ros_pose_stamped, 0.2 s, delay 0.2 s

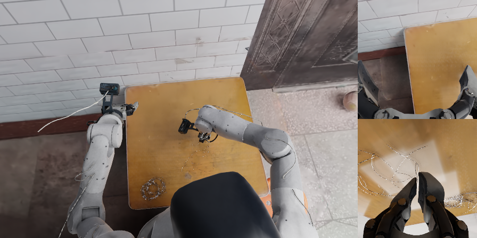R 475 -94 52, 0 -1 -100, 87 -49 0, 1. L 560 251 358, 81 -11 -58, -14 -99 0, 126. Camera 45 56 1300, 40 -3 -91, -10 -99 -2
right_pose: {position: {x: 0.4746, y: -0.0937, z: 0.0521}, orientation: {x: 0.862, y: 0.507, z: -0.001, w: 0.003}}
right_gripper: {position: 0.0007}
left_pose: {position: {x: 0.5599, y: 0.2509, z: 0.3578}, orientation: {x: 0.887, y: -0.061, z: 0.456, w: 0.032}}
left_gripper: {position: 0.1261}

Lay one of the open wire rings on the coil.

right_pose: {position: {x: 0.4372, y: -0.0417, z: 0.0516}, orientation: {x: 0.860, y: 0.510, z: -0.002, w: 0.001}}
right_gripper: {position: 0.0000}
left_gripper: {position: 0.1262}
